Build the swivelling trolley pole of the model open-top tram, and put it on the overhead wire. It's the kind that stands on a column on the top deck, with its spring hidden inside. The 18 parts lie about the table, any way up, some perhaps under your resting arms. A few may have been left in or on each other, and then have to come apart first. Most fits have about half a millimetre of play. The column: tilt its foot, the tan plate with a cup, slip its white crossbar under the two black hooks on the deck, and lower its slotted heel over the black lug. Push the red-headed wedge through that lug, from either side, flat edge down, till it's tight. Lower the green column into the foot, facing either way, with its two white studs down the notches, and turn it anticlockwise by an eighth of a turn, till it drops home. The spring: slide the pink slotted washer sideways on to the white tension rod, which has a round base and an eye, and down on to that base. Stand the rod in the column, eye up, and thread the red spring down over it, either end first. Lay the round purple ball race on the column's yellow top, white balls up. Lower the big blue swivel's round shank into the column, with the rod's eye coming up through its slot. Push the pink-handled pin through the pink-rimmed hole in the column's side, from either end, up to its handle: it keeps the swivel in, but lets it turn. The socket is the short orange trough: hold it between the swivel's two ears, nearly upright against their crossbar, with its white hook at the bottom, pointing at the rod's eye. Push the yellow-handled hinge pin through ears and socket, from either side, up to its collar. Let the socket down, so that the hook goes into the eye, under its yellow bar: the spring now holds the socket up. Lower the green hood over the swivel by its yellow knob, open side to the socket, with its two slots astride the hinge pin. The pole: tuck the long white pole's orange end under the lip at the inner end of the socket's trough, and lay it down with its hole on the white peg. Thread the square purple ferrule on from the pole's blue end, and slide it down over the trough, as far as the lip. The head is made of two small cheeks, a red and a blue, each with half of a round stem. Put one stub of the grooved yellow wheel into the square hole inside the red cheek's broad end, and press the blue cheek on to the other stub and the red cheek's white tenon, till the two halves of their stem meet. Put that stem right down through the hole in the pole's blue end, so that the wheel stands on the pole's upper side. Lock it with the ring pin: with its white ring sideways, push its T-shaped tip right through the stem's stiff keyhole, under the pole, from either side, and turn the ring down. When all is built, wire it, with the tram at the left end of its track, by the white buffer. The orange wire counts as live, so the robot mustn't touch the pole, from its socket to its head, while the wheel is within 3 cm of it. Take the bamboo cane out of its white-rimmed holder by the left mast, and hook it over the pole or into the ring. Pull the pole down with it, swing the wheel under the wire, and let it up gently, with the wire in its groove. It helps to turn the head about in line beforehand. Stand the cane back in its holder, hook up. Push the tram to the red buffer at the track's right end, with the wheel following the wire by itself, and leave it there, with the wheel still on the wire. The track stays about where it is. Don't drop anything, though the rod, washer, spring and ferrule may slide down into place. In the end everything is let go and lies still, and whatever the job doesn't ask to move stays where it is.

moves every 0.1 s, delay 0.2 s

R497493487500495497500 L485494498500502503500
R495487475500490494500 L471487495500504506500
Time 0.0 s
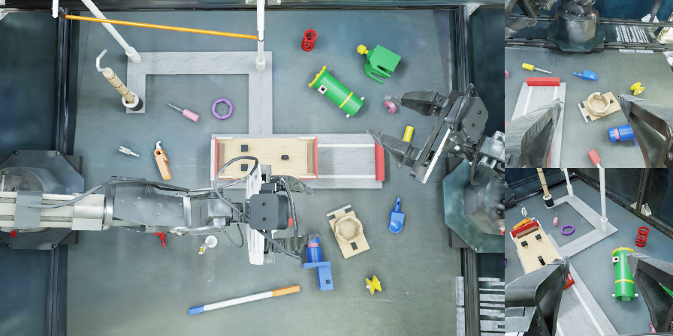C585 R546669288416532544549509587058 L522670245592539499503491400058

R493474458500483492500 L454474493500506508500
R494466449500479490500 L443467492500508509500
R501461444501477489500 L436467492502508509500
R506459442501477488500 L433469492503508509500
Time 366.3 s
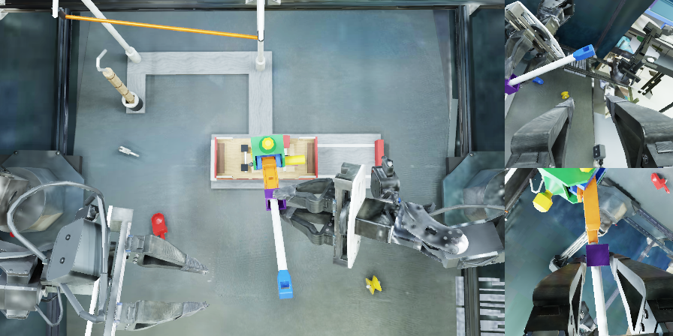C585 R502645251413542526508563423022 L483617226594530487502455411030

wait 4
R499501501502499500490
R498502503503499500490
R498504504504499500490
R498505504504499500490
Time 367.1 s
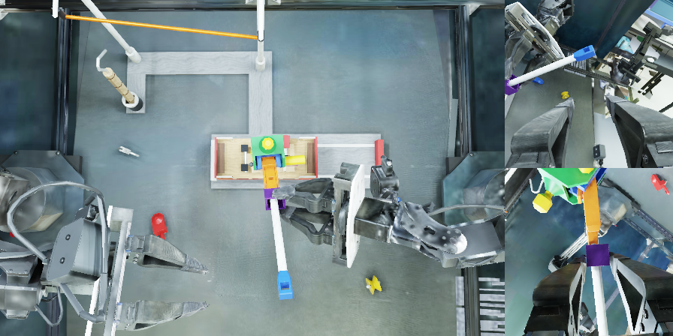C585 R502645251413542526508564423022 L483617226594530487502455411030

R499507504503499500490
R500508505
R500507505
R500507505
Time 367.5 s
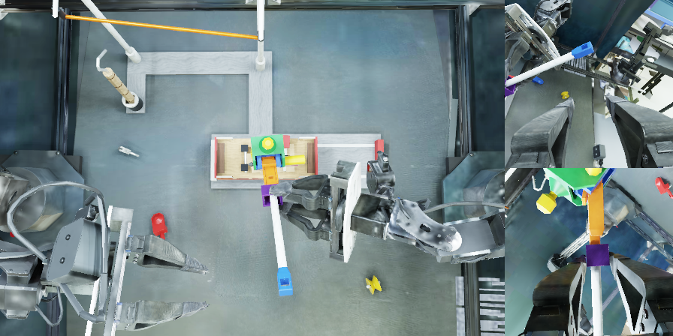C585 R501646253412540527509567426022 L483617226594530487502455411030

R500507504
R501509504
R501508504
R501508504
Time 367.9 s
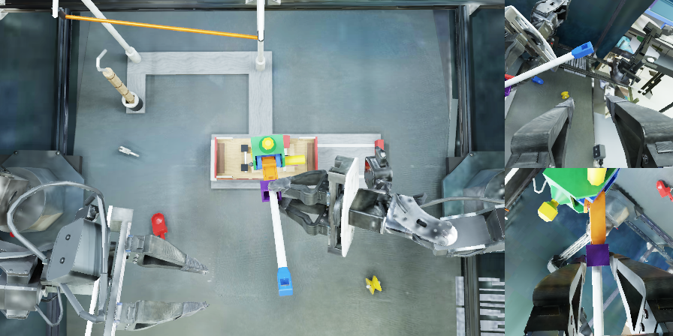C585 R501648254412540527509567427022 L483617226594530487502455411030

R501508505
R501508505
R501508504
R501508504
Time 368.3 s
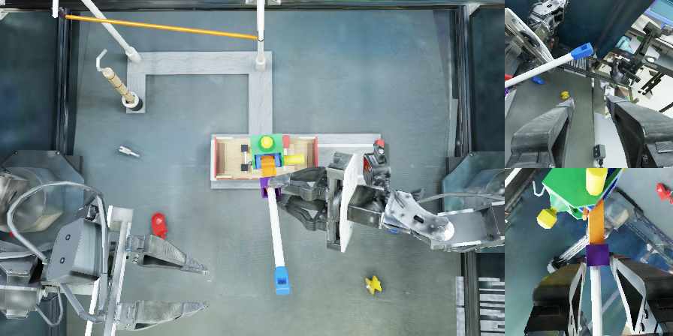C585 R501649256412540527509567427022 L483617226594530487502455411030

R501508504
R501509505
R501509505
R500508505
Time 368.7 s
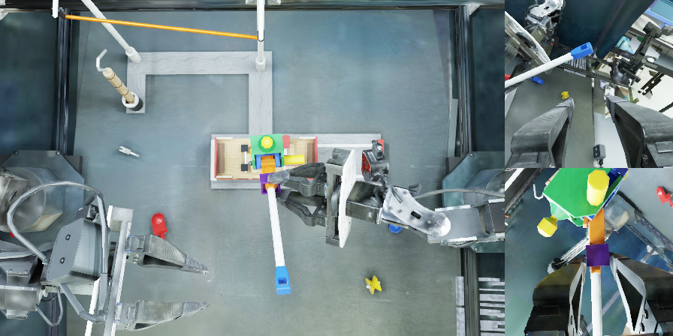C585 R500651257412540526508567427022 L483617226594530487502455411030

R501509504
R501508504
R501508505
R501509505
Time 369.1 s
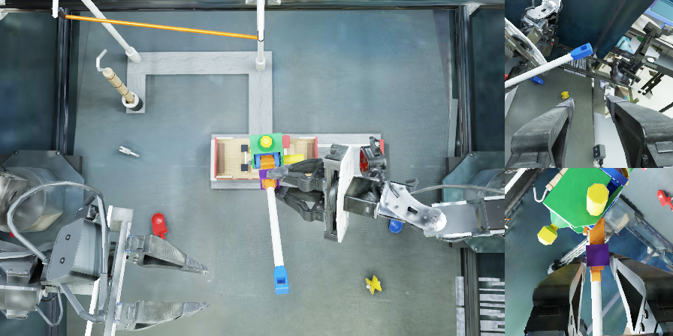C585 R500653259412540526508567427022 L483617226594530487502455411030

R501509505
R501508504
R501506503
R502505501
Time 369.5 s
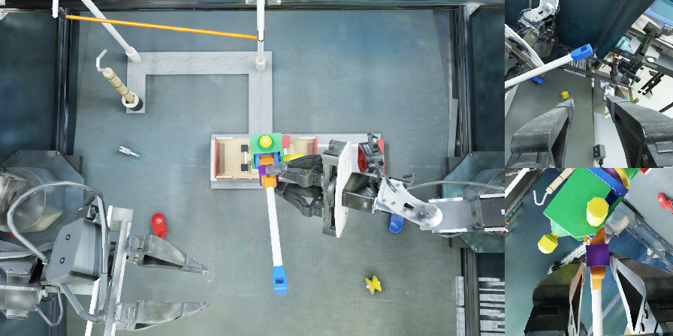C585 R500654260412540526508567427022 L483617226594530487502455411030

R502505501
R502505500
R502505501
R502505501
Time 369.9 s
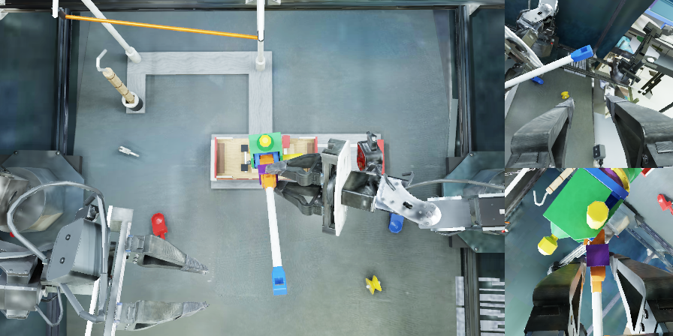C585 R500655261412540526509568427022 L483617226594530487502455411030

R500500500500500500490
hold
hold
hold
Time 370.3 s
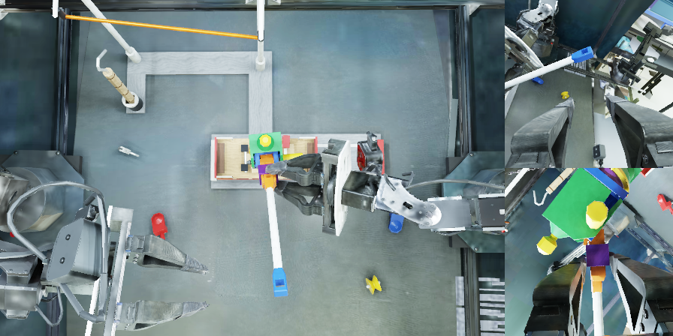C585 R500655261412539526509568427022 L483617226594530487502455411030

R500499500500500500514
R500500500500500500512
R500500500500500500510
hold
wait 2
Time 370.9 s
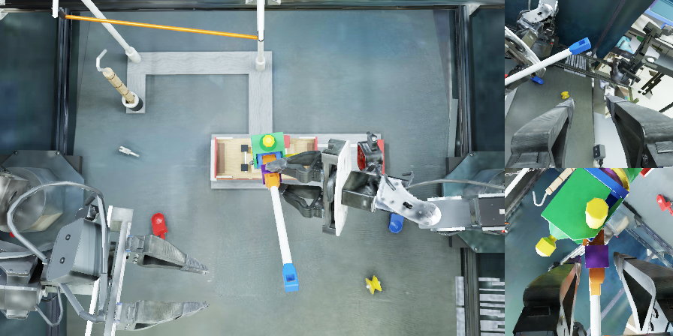C585 R500655261412540526509568427032 L483617226594530487502455411030

hold
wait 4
R505497498 L496515501508502506500
R511494497 L492529502515504511500
R519490494 L486546503523507517505
